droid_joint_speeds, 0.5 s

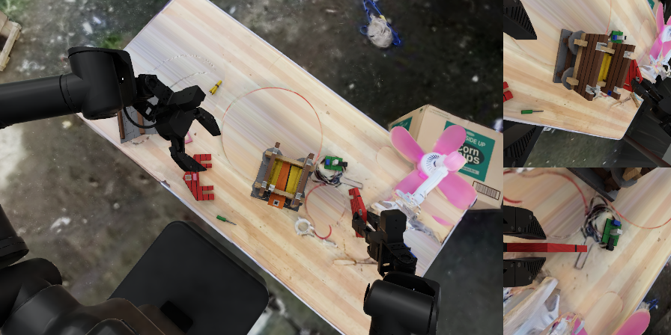R joints -37 -48 30 -99 -25 68 40, 558 -263 69, 36 35 -86, 70 -71 0, 26. L joints -111 72 -112 -110 76 43 -44, 416 175 203, 2 -68 -73, -88 -36 30, 108. Camera 342 -12 985, 14 11 -98, 62 -78 0

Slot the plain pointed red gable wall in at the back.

[-0.02, 0.01, 0.01, -0.01, 0.01, 0.03, 0.00, 1.00, 0.00, 0.00, 0.00, 0.00, 0.00, 0.00, 0.00, 0.00]
